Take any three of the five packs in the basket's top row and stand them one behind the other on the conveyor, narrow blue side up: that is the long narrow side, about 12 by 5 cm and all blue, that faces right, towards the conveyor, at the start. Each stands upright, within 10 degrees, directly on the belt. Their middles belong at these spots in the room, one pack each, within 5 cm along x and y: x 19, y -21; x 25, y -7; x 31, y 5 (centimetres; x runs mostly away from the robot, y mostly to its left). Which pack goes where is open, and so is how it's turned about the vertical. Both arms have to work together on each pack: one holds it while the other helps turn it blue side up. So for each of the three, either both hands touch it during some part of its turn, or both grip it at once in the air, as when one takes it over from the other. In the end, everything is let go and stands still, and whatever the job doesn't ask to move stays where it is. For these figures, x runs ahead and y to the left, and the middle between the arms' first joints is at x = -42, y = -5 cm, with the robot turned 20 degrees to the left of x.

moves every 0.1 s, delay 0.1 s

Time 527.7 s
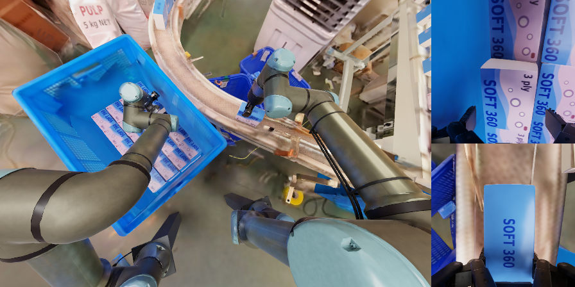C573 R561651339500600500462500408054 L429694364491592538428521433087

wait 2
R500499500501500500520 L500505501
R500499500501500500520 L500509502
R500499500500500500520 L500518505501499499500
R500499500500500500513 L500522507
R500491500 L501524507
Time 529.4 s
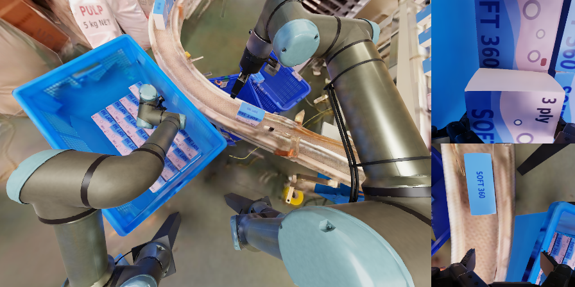C573 R531617342485597480452475416087 L429713367480594527428504431087

R419488508483509511500 L499501500500500500460
R418487509483509510500 L500500501500500500460
R418487508483510510500 L501500501501500500460
R423488508484509510500 L500493500500500500460
R428490507485509510500 L499485500
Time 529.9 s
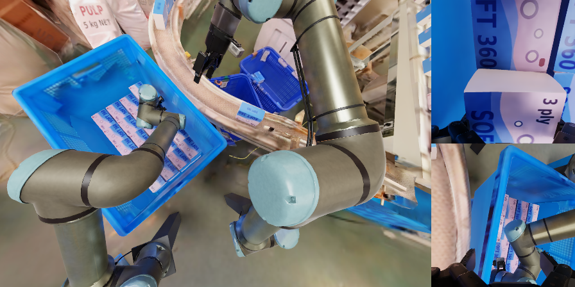C573 R499612346467586461448449432087 L429713367480594527428504431085

R448493505489506507500 L497463498
R464495503492504504500 L495445498
R485498501497501501500 L501431491503500498490
R492500500 L508428486505499496490
L525433477510499491490
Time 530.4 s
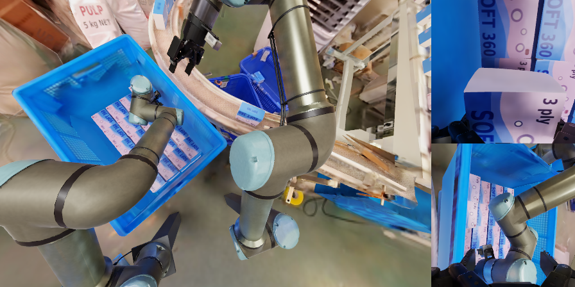C573 R480609348457577453448436443087 L428695365481594528428506431085

L539440473514499488490
R499498499 L549448467516499485490
R499498499 L551449466517498484490
L552450465517498483490
L552450466517498483490
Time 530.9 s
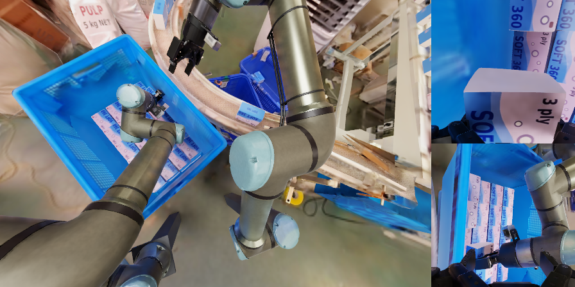C573 R480609347457577453448437443087 L448669349500587550435538434085

L550447469516498484490
L548444471516498485490
L545440474515499486490
L544437477515499486490
L539438482513499487490
